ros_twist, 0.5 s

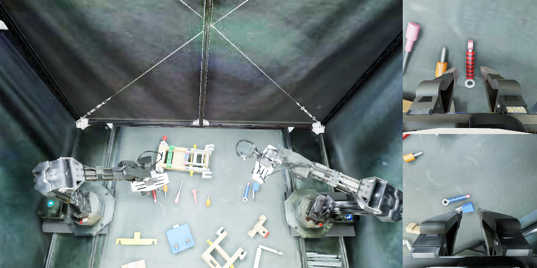R 138 -222 184, 11 17 -98, 86 -51 1, 22. L 84 206 35, -1 0 -100, -26 96 0, 35. Camera -215 28 1236, 44 -2 -90, 1 -100 3

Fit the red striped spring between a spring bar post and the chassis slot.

right_twist: {linear: {x: 0.000, y: 0.000, z: 0.000}, angular: {x: 0.00, y: 0.00, z: 0.00}}
right_gripper: {position: 0.022}
left_twist: {linear: {x: -0.001, y: 0.000, z: -0.030}, angular: {x: 0.00, y: 0.00, z: -0.01}}
left_gripper: {position: 0.036}
